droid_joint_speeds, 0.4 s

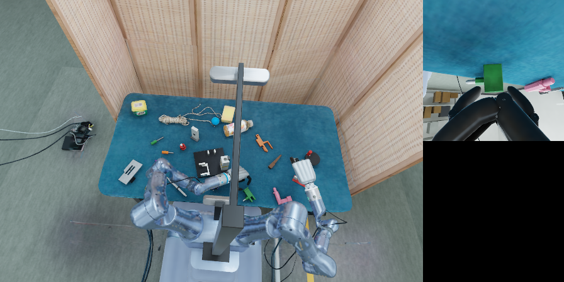R joints -24 -112 89 -72 -17 -64 208, 341 -354 200, 47 39 -79, 64 47 61, 23, tips -30 99 109, -51 118 133, -52 87 95, -55 85 65, -70 83 53. L joints -63 -116 -11 -76 59 41 24, 257 -133 44, -55 -54 -63, 66 -75 7, 36, tips 22 98 119, 45 123 139, 38 76 82, 48 74 63, 62 70 51. Camera -155 32 1297, 47 2 -88, 8 -100 2

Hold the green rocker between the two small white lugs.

[0.02, 0.07, -0.10, 0.15, 0.21, -0.12, -0.05, 0.71, 0.000, 0.000, 0.000, 0.000, 0.000, 0.000, 0.000, 0.000, 0.000, 0.000, 0.000, 0.000, 0.000, 0.000, 0.000, 0.00, 0.00, 0.00, 0.00, -0.01, 0.00, 0.00, 0.56, 0.000, 0.000, 0.000, 0.000, 0.000, 0.000, 0.000, 0.000, 0.000, 0.000, 0.000, 0.000, 0.000, 0.000, 0.000]
